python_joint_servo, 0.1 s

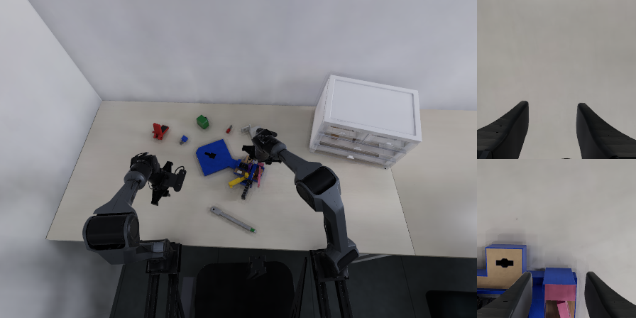R joints 28 124 -94 -9 57 59, 386 -59 64, 17 -5 -98, -34 -94 -1, 41. L joints 1 83 -43 -5 54 109, 226 299 105, 1 -7 -100, -98 18 -2, 37. Camera -93 13 992, 46 2 -89, 3 -100 -1
right.servo_j([0.497, 2.162, -1.634, -0.156, 1.002, 1.037])
right.gripper.move(0.041)
left.servo_j([0.018, 1.454, -0.751, -0.091, 0.951, 1.897])
left.gripper.move(0.037)

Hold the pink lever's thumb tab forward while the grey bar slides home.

right.servo_j([0.500, 2.038, -1.607, -0.148, 1.038, 1.033])
right.gripper.move(0.042)
